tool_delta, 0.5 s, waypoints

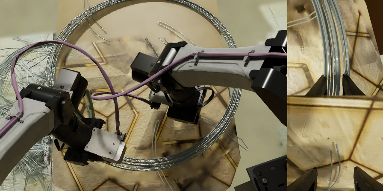R 58 817 237, 22 97 -8, 31 1 95, 39. L -144 774 123, 45 85 -29, -31 -16 -94, 17. Camera 852, -7 94 33, 100 8 0

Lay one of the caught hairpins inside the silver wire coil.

R500500500500500500499 L508498490500501499494
